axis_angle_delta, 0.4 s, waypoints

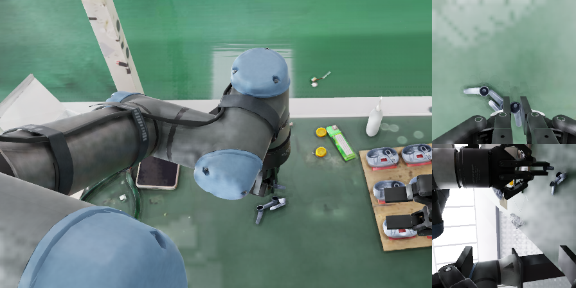R 347 -169 151, 2 98 -20, -1 -20 -98, 87. L 449 -1 44, 1 -3 -100, 95 -31 2, 13. Camera -1 2 879, 54 10 -84, 5 -100 -9

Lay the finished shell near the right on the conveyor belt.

right position: 0.0 0.0 0.0; gripper: 8.8
left position: -1.7 -7.8 10.0; rotation: -0.80 -0.41 -0.44 32.1; gripper: 0.0
